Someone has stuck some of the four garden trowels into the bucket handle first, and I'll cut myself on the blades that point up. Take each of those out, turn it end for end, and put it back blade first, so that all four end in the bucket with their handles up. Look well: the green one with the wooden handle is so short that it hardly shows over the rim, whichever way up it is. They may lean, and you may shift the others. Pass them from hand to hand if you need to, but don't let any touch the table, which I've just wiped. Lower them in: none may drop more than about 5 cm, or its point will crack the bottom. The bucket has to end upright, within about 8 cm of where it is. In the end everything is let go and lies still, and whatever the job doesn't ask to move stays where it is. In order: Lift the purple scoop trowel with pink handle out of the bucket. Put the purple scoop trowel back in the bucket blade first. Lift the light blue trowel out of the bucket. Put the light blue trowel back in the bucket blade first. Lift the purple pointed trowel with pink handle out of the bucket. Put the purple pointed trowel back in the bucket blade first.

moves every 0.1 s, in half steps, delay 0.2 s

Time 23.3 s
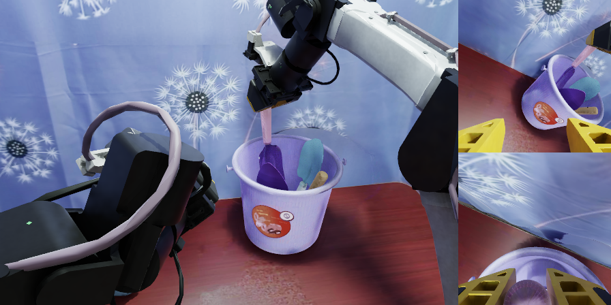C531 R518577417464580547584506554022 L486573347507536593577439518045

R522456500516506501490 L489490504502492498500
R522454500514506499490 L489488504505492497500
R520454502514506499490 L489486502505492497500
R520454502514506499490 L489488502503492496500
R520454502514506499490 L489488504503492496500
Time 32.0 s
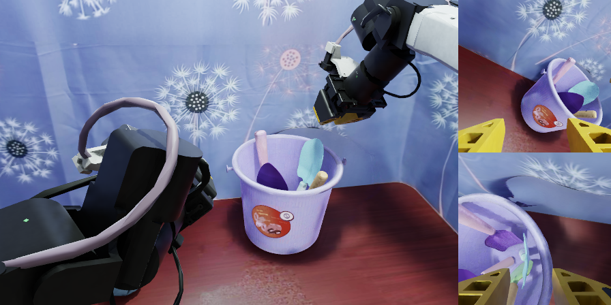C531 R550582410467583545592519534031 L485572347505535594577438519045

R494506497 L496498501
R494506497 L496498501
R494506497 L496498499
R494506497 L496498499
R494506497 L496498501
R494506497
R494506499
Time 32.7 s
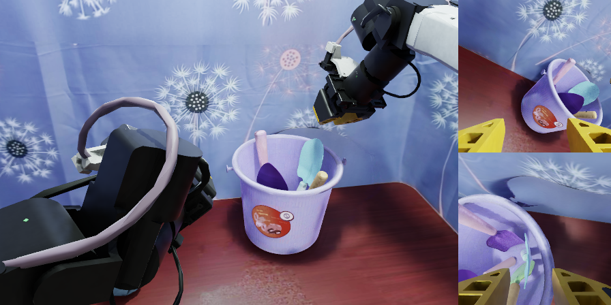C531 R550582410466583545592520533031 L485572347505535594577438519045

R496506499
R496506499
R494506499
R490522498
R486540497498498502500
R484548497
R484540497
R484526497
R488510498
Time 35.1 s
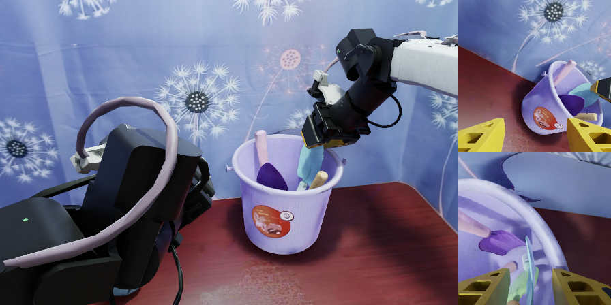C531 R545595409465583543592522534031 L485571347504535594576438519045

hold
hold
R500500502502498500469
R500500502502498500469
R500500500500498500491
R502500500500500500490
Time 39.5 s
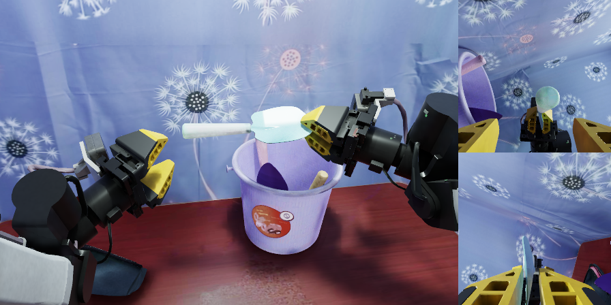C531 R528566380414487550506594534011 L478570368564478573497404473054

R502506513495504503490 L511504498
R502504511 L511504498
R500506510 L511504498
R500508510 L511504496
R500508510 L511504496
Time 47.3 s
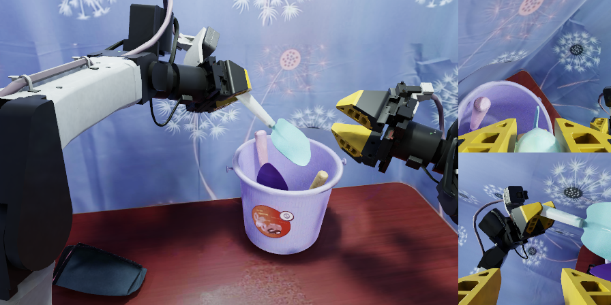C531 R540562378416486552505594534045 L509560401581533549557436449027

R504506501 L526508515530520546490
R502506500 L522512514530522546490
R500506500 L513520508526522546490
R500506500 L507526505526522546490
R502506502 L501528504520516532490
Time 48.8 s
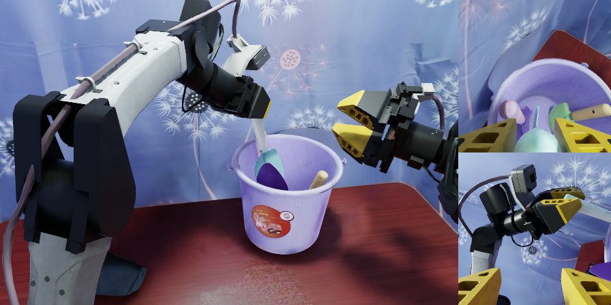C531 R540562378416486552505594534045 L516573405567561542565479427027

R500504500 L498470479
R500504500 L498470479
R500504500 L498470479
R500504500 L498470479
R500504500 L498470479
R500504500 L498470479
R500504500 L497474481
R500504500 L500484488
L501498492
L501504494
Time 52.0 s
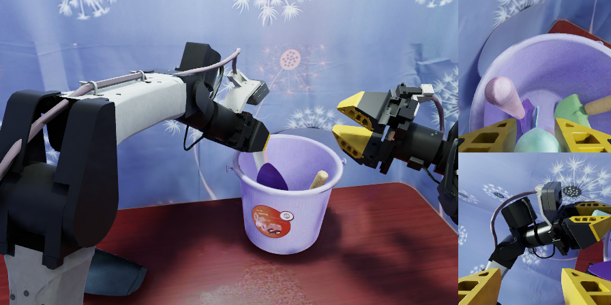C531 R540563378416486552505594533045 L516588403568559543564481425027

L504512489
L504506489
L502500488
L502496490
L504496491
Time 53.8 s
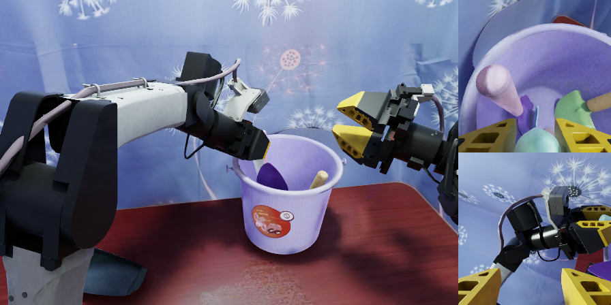C531 R540563378416486552505594533045 L517591402568559543563481425028

L501500492
L503502494
L503504494
L498490489501514504500
L494478487508526510500
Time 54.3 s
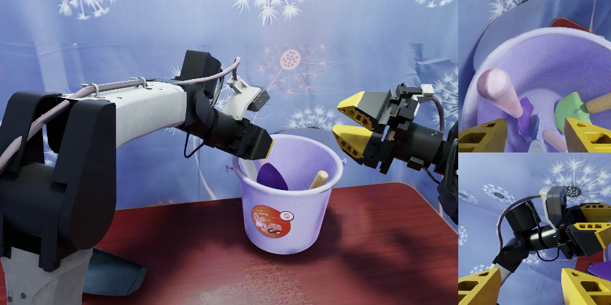C531 R540563378416486552505594533045 L517590402569558543563482425041

L495456485518536514500
L498448487526542513500
L501456482524544515500
L502464478523546517500
L504474476521546518500
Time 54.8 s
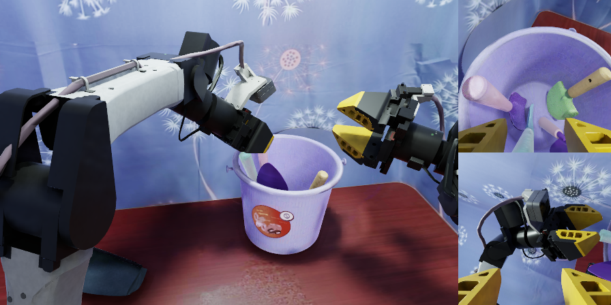C531 R540563378416486552505594533045 L516582396570562534550490414041

L507486475519546520500
L507496473519546520500
L514500470521548518500
L517506466519548518500
L516514468519548518500
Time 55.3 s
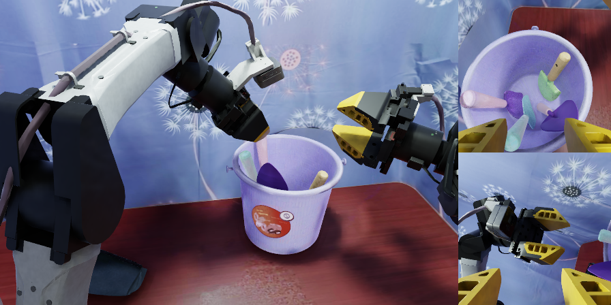C531 R540563378416486552505594533045 L515572388570567524529505404041

L513524474519546520494
L512532480519546520494
L512542488518546522495
L513550494518546522500
L511556504513532517500
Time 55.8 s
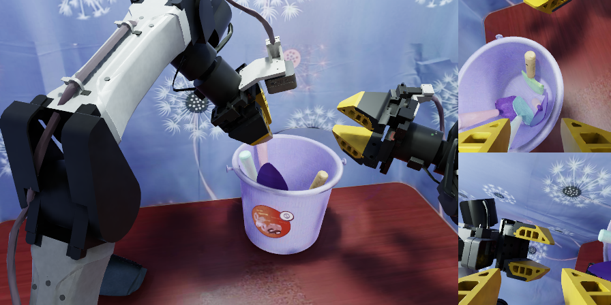C531 R540563378416486552505594533045 L516569378567573512495520402036

L510556512506520511500
L506554511499508508500
L505548507495504505500
L504544503493502505500
L504530499
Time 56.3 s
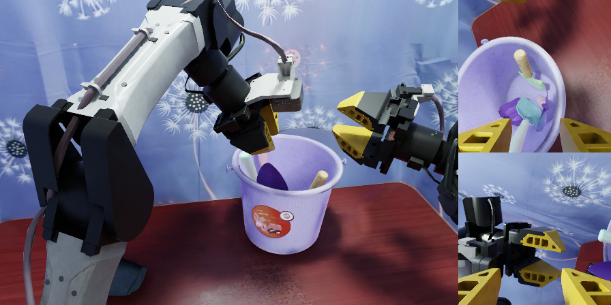C531 R540563378416486552505594533045 L518573378563577509478529407034

L503518496
L501510494
L501504494
L501504494
L501504496
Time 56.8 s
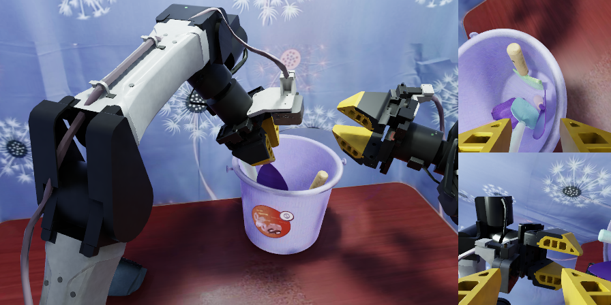C531 R540563378416486552505594533045 L519579379562578506477526406034

L499504496
L499504496
L499504496
L499504496
L499504496
L499504496
L499504496
L501504496
L499504496
L504524499
L506540499
L508546500
L505532497
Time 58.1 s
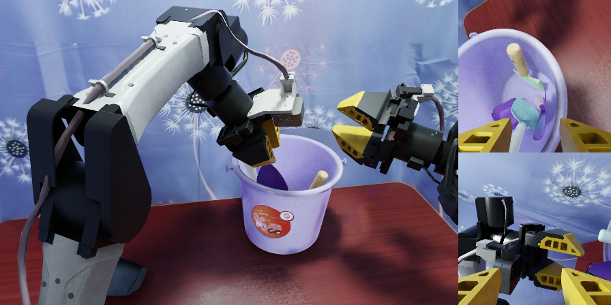C531 R540563378416486552505594533045 L519580380562578507477527406034

L505524497
L506520499
L506522499
L506522499
L506520501
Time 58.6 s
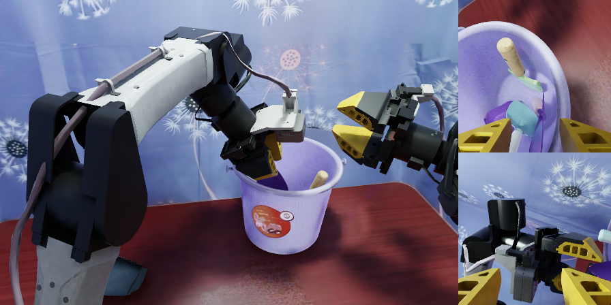C531 R540563378416486552505594533045 L520587380562578506476527407034

L506518501
L506520501
L504518499
L500512498
L500506498
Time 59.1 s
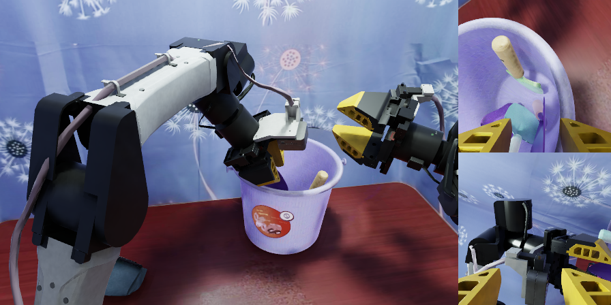C531 R540563378416486552505594533045 L522591380562578506475527407034

hold
hold
hold
L500502500498496500466
L500502500498496500467
L500502500498498500490
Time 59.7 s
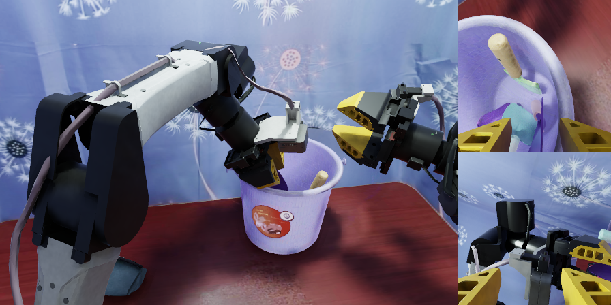C531 R540563378416486552505594533045 L522591380562578506476526407023

L500500498498498500491
L500500498498500500491
L500500498498500500491
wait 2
R497500504492498499500 L501478496
R495500505485494495500 L501456492
R493490505485490493500 L503428494
R491468502495488493500 L506420499
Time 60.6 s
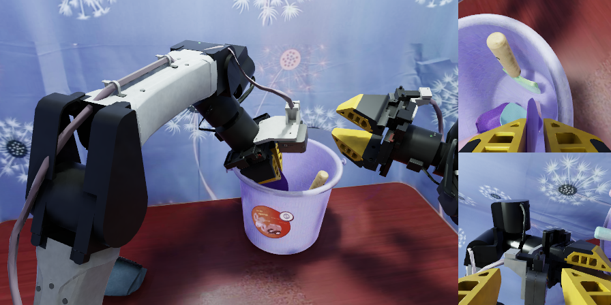C531 R540566379416490553505596526045 L521590379561579505476525406011

R492466500501486494500 L507440505
R492472500499486494500 L508466512504492489491
R491480502491484494500 L508478514506486477491
R491478504489482494500 L494474499506480467491
R491474504491482494500 L481448482506480458491
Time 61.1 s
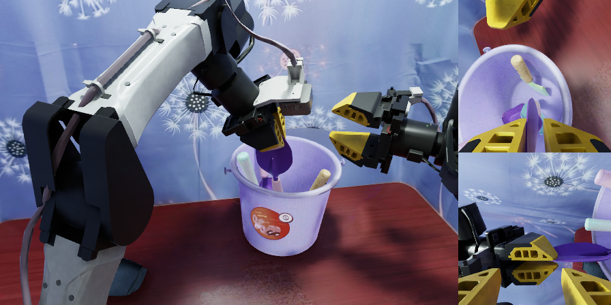C531 R539566380414499551508599514045 L521574378564576510478531408011

R491474504493482495505 L470440474503480454491
R489474502493482495505 L466452477501482453491
R489474504493482495500 L466474475495484452491
R489474504495480495500 L466484473492486454491
R489474504494480497500 L466486467490488453491
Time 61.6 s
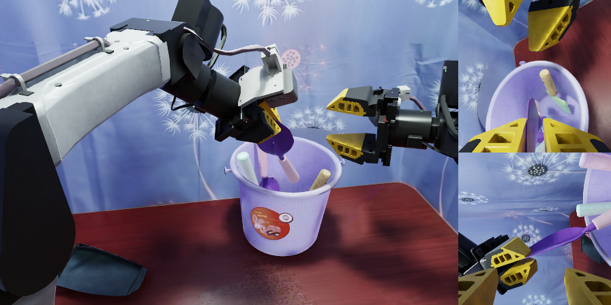C531 R538567380411512543511599496049 L519567377578555528499547412011

R487474504496480497500 L464484465491488451491
R487472504496480499500 L463486460491488451491
R487472504494478499500 L463490460489488453491
R487474504494478501500 L461496460487490453491
R487474506498480502500 L460498464487490453491
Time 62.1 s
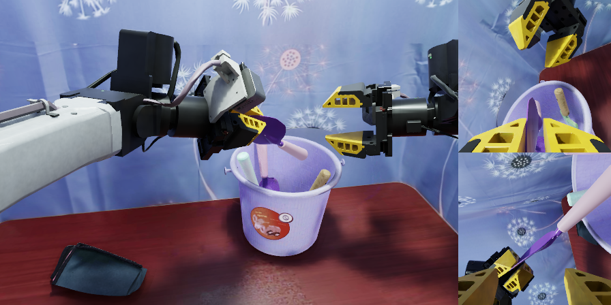C531 R538568381408523533516596478049 L512561371589521541526552418011

R485474505498480502505 L458502464484490454491
R483472505494480501505 L458504466482490454491
R482474507495480503500 L459504472482490456491
R482474507501480504500 L461508480481490460491
R484476507503482507500 L465510491480488466491
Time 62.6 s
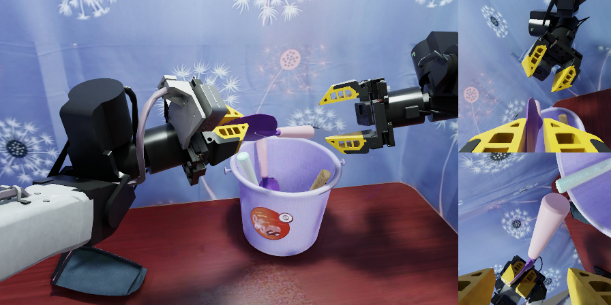C531 R537568381407531521522590463054 L505557361588488545545547424011

R485476505505484507500 L467508500483488470491
R485476505505488507500 L471504505486488475491
R485476505505488507500 L472502509488488479491
R485478503502490509500 L474502509489488482491
R487480506502490509500 L474500509493488482491
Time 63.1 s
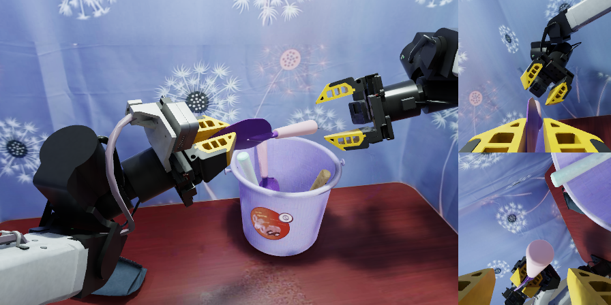C531 R536568382407534513526587459054 L502557354585473546553536423011

R487480506500490508500 L476500510495488483491
R487478506502492509500 L475502512495488485491
R487480506504492509500 L479504516494488489491
R487480504504494509500 L482504519494488491491
R487480504504494509500 L484502519495490493491
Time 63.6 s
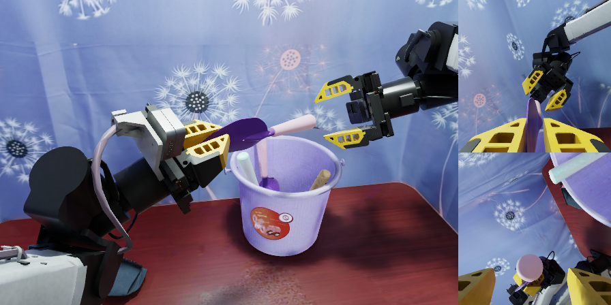C531 R536567382407535509527586456054 L500556352581466547557530424011

R487480504504494509500 L486502520495490495491
R489480504504494509500 L486504520495490495491
R489480504504494509500 L488504520496490497491
R489482504504496509500 L488504518496490497491
R489482506504496509500 L488504518496490497491
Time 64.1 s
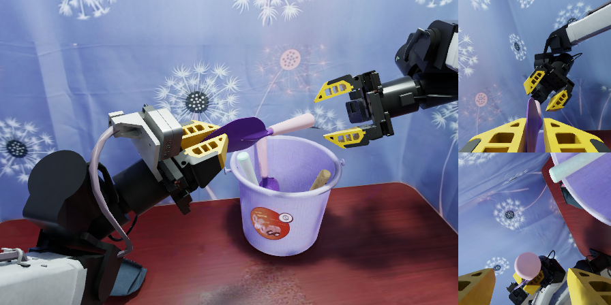C531 R536567382407535509528586457054 L499556352580465548558528424011

R489482504504496509500 L488504518496490497491
R489482502502496511500 L488506520496490497491
R489482504502496511500 L488506520496490497491
R489482504502496509500 L488506520496490497491
R489482504502496509500 L488506520496492497491
R489482504502496511500 L488508520496492497491
R489482504502496511500 L488508518496492497491
R489482504502496511500 L490508521494492497491
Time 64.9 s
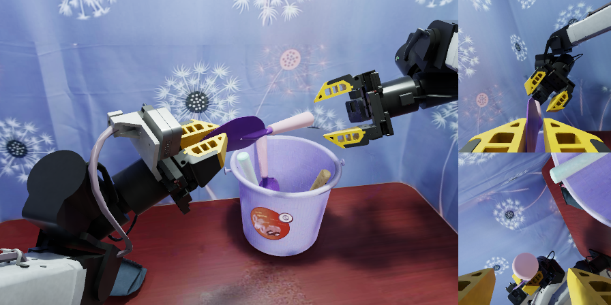C531 R536567382407535509528586457054 L499556351580464549559528424011

R489482504502496511500 L490510521494492499491
R489482502502496511500 L490508521494492497491
R489484502500496508500 L490508521494492497491
R493488503 L490508521494492497491
R493490503 L490508521494492497491
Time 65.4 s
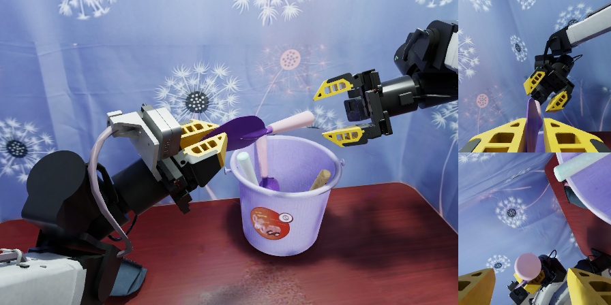C531 R535566382406533508526587458054 L499556351580464548559528424011

R496492501 L490508521494492499491
R496492501 L488508520494492499491
R496492501 L490508519496492499491
R496492501 L491506517496492497491
R496492501 L491506517496492497491
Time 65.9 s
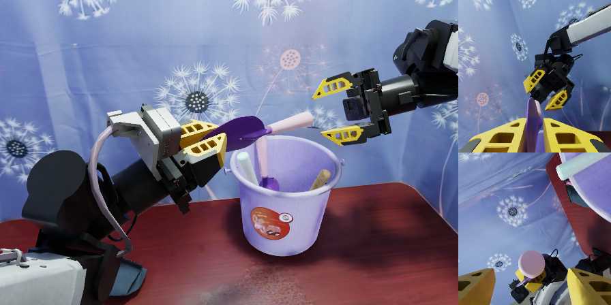C531 R535566382406532508526587458054 L499556352579464549559528424011

R496492501 L493508517496494499491
R496492501 L493508515496494499491
R498494502 L493508515496494499491
R498496502 L493508515496494499491
L493508515496494499491
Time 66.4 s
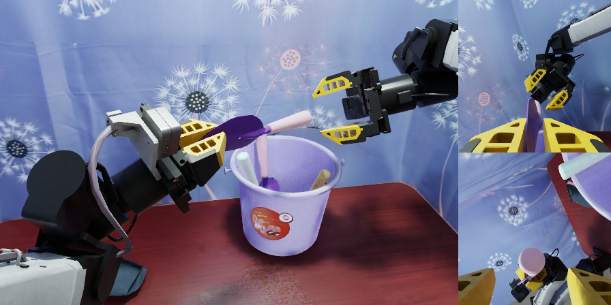C531 R535565382405531507526587459054 L499556352579464550560527425011

L493508515496494499491
L493508513496494499491
L496508511
L497506507
L499506506
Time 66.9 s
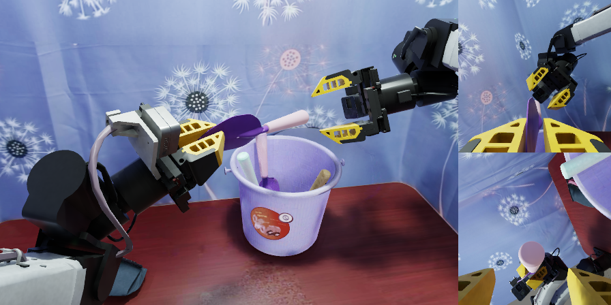C531 R534565382405531507525588459054 L498556353578464551561526425011

L499504506
L499506506
R479506502493492503500 L499506504
R461512501489484504500 L499504504
R457516502487482506500 L499504504
R463514501493488503500 L499504504
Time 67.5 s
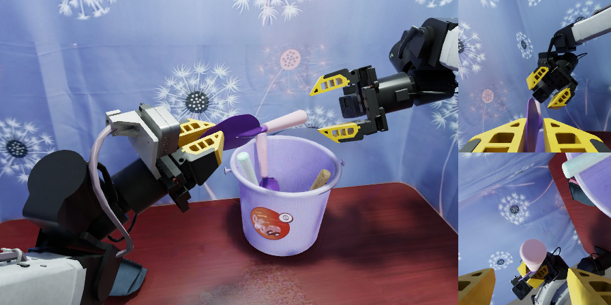C531 R532565383405530504526587458054 L498556353578464552562526426011

R472506499500492502500 L499504504
R476502496 L499504504
R480504496 L499504504
R483508495 L499504504
R486512489490500500500
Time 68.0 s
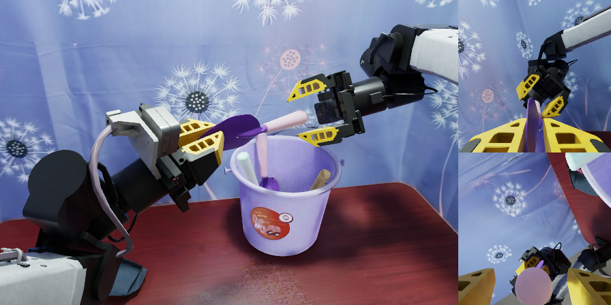C531 R525567383404528496528586457054 L498556353578464552562526426011

R487510485490500500500
R488506486494500501500
R492504486494500499500
R499500484
R501498486
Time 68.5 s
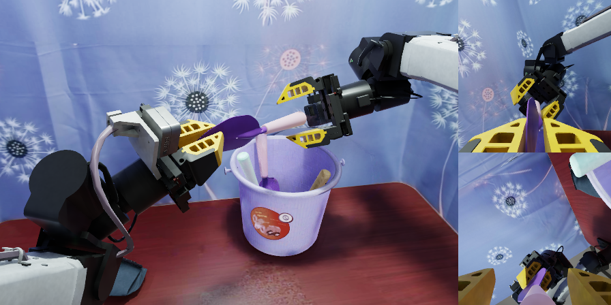C531 R521569384404528494527585455054 L498557354577465552562525426011

R503498486
R503498486
R505498487
R505498487
R503498486
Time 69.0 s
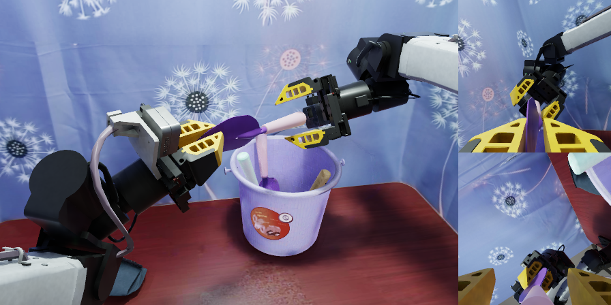C531 R521569384404528494527584454054 L498557354577465552562525426011

R505498487
R505498487
R505498487
R505498487
R505498487
R502498488
R503498493
R501500496
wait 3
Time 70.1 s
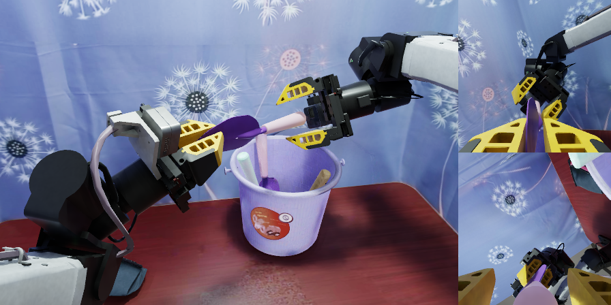C531 R521568382404528494527584454054 L498557354577465553562525426011

hold
hold
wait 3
R502502502500500500460
R502502500500500500460
R500502500500500500467
